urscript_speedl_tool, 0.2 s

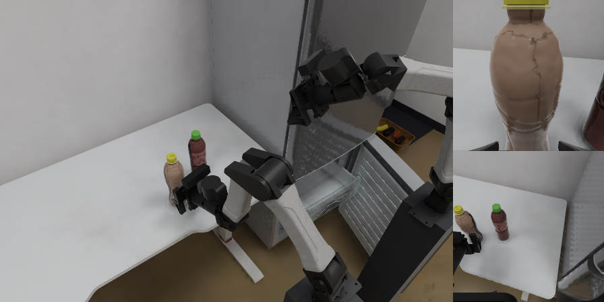R 196 548 726, -63 57 53, 62 -5 78, 74. L -152 853 699, -73 19 66, 67 0 74, 74. Camera 913, 0 68 73, 100 1 0

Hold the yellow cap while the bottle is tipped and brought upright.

speedl(in_tool([0.000, 0.000, 0.000, 0.00, 0.00, 0.00]), a=5) # right
rq_move(0) # right
speedl(in_tool([-0.012, 0.002, -0.193, -0.05, -0.30, 0.01]), a=5) # left
rq_move(0) # left
